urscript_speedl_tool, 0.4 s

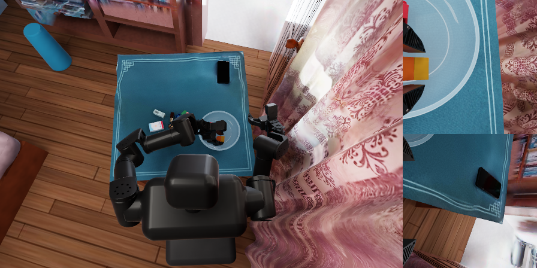R 292 1139 511, -24 60 76, 95 0 30, 94. L 101 1222 381, 56 83 -3, -6 0 -100, 45. Camera 1259, 0 95 32, 100 1 0

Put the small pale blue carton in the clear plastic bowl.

speedl(in_tool([0.000, 0.000, 0.000, 0.00, 0.00, 0.00]), a=5) # right
rq_move(0) # right
speedl(in_tool([0.054, -0.002, -0.078, 0.00, 0.01, 0.02]), a=5) # left
rq_move(128) # left
